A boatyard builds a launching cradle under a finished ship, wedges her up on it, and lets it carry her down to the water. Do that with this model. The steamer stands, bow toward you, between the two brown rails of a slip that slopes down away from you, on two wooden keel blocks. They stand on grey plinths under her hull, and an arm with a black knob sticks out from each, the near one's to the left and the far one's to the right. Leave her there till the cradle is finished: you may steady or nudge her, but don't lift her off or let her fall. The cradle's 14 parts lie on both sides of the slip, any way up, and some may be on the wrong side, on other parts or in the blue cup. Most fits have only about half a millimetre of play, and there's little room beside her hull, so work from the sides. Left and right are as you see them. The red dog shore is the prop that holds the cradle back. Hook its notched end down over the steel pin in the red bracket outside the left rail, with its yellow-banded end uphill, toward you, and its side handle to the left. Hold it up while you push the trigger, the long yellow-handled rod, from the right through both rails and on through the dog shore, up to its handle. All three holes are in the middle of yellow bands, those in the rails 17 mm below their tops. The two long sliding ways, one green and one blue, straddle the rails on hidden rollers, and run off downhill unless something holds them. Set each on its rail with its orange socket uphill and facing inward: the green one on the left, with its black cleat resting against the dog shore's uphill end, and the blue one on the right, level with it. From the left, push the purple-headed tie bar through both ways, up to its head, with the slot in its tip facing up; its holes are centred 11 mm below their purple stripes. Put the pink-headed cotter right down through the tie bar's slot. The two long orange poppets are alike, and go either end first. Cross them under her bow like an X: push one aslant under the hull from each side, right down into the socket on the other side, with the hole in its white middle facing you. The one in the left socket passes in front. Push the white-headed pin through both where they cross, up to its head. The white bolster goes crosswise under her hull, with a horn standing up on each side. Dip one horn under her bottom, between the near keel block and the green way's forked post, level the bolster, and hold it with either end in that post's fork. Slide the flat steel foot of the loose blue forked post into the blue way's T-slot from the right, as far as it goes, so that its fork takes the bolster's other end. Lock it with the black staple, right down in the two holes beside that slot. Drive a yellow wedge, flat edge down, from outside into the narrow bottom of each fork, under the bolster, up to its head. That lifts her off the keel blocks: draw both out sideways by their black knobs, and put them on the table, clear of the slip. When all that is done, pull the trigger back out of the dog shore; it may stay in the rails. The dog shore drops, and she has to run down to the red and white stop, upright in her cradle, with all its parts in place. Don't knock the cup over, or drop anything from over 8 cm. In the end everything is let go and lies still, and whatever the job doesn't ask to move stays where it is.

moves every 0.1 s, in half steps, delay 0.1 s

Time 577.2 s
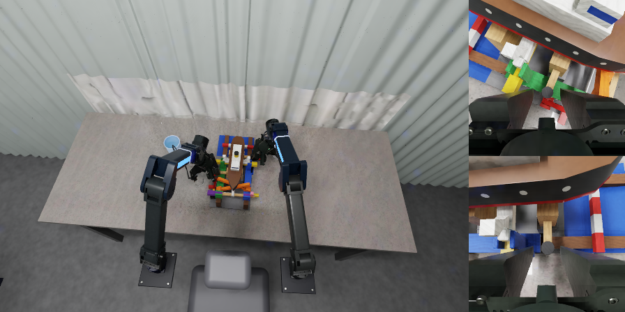C562 R521775398450586495510511599037 L482771377547588506530491405039

R500492504503500499462 L502502496499502502460
R500492504503500499476 L502502496500502500474
R500492504503500499485 L501502498500502500485
R501494503503500499485 L501502498500500500485
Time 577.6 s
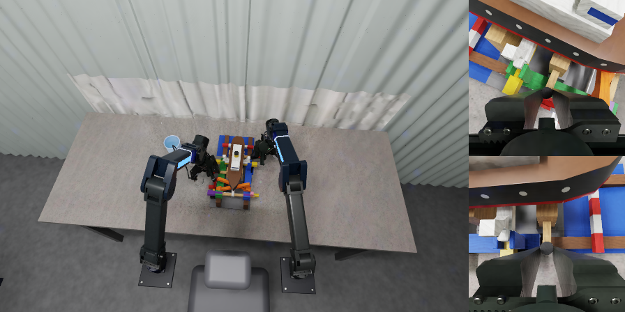C562 R521775398450586496510511599015 L482771377547588506529491405016

R501494503502500501485 L499502497499500502485
R501496503
hold
hold
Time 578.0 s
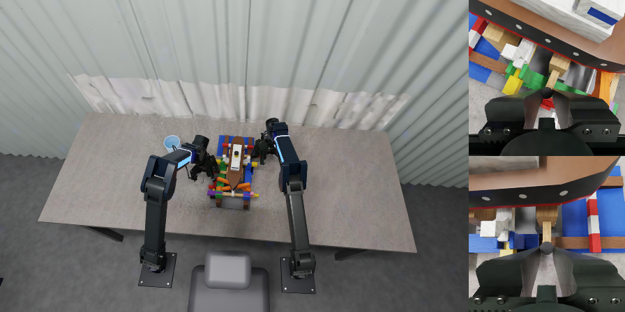C562 R521774398450587497510509599015 L482771377547588506529491405016

hold
R501500498 L498500499
R504500497 L494500499
R513500498 L483498502
R522500498 L473498504
R535498498 L460498503
